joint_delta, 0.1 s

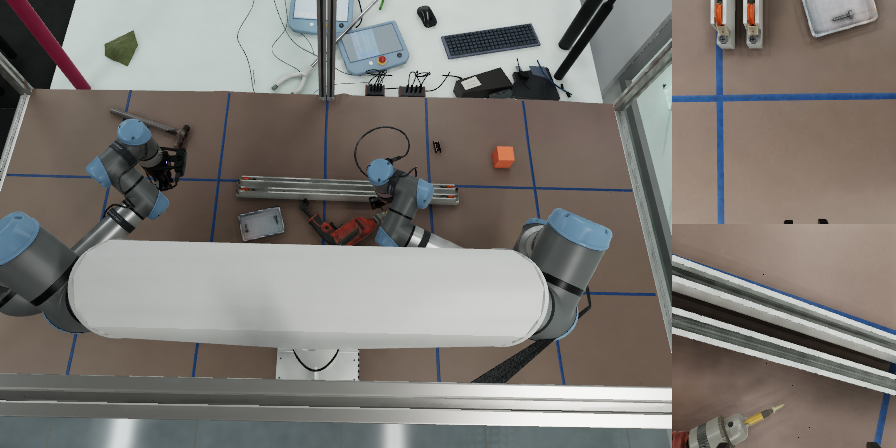R joints 37 -57 104 -109 101 43, 476 -250 113, 11 -27 -96, 27 -92 29, 87. L joints -64 -98 -112 -86 -130 54, 491 502 201, 0 0 -100, -100 1 0, 21. Camera -187 -30 1598, 36 -1 -93, 1 -100 2

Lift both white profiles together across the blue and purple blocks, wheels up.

R511492495517516455501 L500500500500500500499
